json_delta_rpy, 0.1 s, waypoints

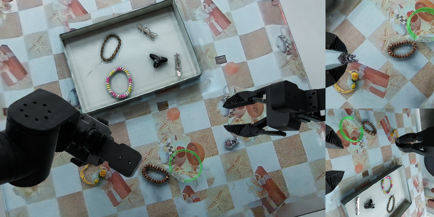R 335 -136 111, 20 74 -65, 97 -26 0, 38. L 341 146 51, -10 -9 -99, -70 72 0, 19. Camera 196 48 1018, 21 -5 -98, -26 -97 0

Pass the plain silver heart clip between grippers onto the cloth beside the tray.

{"right": {"position": {"x": 0.1, "y": 0.0, "z": -0.2}}, "left": {"position": {"x": 1.7, "y": -13.3, "z": 7.2}, "rotation": {"roll": 0.6, "pitch": -0.7, "yaw": 0.1}, "grip": 0.08}}
